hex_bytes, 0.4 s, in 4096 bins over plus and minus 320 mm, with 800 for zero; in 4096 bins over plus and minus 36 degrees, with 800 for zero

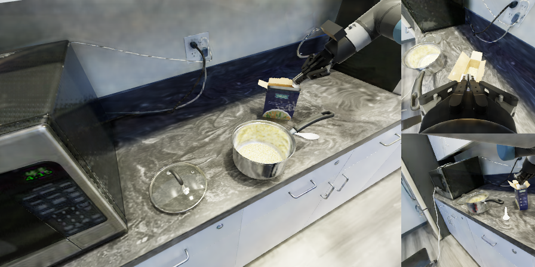R 309 330 612, -71 70 4, 6 1 100, 1. Camera 492, -5 67 74, 100 8 0

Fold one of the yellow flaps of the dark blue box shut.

82480D81F82E8007CDFF6
